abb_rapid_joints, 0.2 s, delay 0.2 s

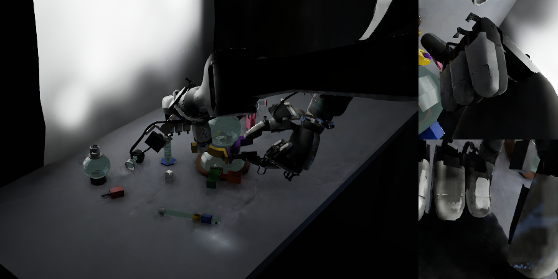R joints -33 -84 46 -33 -41 168, 355 89 100, 93 25 -27, 33 -27 90, 32, tips 44 102 68, 46 45 74, 27 74 5, 40 74 -9, 51 73 -27. L joints 33 -72 83 42 -13 15, 492 108 68, -36 -61 -71, 85 -52 2, 29, tips 36 -101 69, 35 -45 71, 12 -75 5, 24 -76 -10, 38 -77 -26. Camera -248 942 737, 56 -66 -51, -76 -65 0
T_ROB_R: MoveAbsJ [-33.1,-84.0,45.8,-33.3,-41.0,168.1], vmax, fine, tool0;
T_ROB_R: g_MoveTo 31.9;
T_ROB_R: Set_thumb [43.7,102.3,68.4];
T_ROB_R: Set_index [45.6,44.6,74.1];
T_ROB_R: Set_middle [26.9,74.4,4.5];
T_ROB_R: Set_ring [40.3,74.3,-8.8];
T_ROB_R: Set_little [51.3,72.9,-27.1];
T_ROB_L: MoveAbsJ [32.9,-71.7,83.1,42.1,-12.9,14.7], vmax, fine, tool0;
T_ROB_L: g_MoveTo 29.1;
T_ROB_L: Set_thumb [35.7,-100.5,69.0];
T_ROB_L: Set_index [35.0,-45.3,70.8];
T_ROB_L: Set_middle [12.3,-74.6,4.9];
T_ROB_L: Set_ring [24.2,-76.4,-9.7];
T_ROB_L: Set_little [37.9,-77.5,-25.8];

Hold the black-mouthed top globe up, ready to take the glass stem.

T_ROB_R: g_MoveTo 37.9;
T_ROB_R: Set_thumb [43.8,101.7,68.3];
T_ROB_R: Set_index [45.6,45.2,73.9];
T_ROB_R: Set_ring [40.3,74.3,-8.9];
T_ROB_L: MoveAbsJ [30.2,-69.6,82.6,53.5,-11.7,4.2], vmax, fine, tool0;
T_ROB_L: g_MoveTo 36.0;
T_ROB_L: Set_thumb [35.6,-100.6,69.1];
T_ROB_L: Set_index [35.0,-45.5,70.7];
T_ROB_L: Set_little [37.9,-77.4,-25.9];
